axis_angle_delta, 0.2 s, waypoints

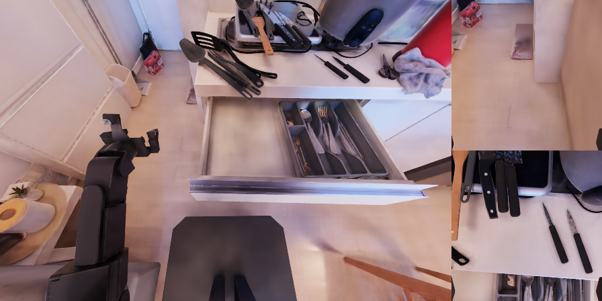R 629 -277 285, 58 3 -82, 5 -100 0, 99. L 513 300 -104, 93 2 -37, 1 -100 -1, 99. Base. Camera 217 25 282, 50 -2 -86, -1 -100 1

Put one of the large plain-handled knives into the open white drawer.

right position: 0.0 0.0 0.0
left position: 0.0 0.0 0.0
base: 1.0 0.2 0.1
